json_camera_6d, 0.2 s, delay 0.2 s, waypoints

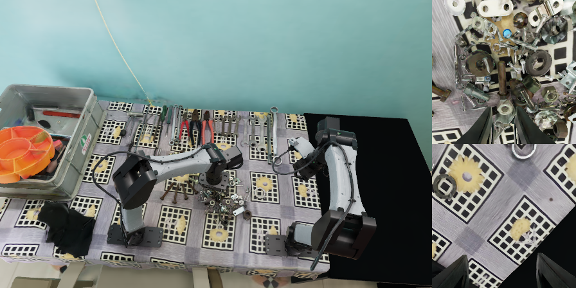R 307 94 879, -11 42 90, 82 -48 32, 57. L -6 167 961, 1 53 85, 96 22 -15, 20. Camera 977, 1 -53 -85
{"right": {"position": [0.307, 0.094, 0.879], "rotation": [-0.565, -0.773, 0.288, 0.818, -0.478, 0.320], "gripper": 0.057}, "left": {"position": [-0.006, 0.167, 0.961], "rotation": [0.268, -0.821, 0.505, 0.963, 0.223, -0.149], "gripper": 0.020}}

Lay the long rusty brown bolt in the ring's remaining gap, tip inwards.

{"right": {"position": [0.308, 0.094, 0.879], "rotation": [-0.565, -0.774, 0.284, 0.817, -0.479, 0.322], "gripper": 0.058}, "left": {"position": [-0.006, 0.179, 0.976], "rotation": [0.230, -0.820, 0.524, 0.973, 0.204, -0.108], "gripper": 0.019}}
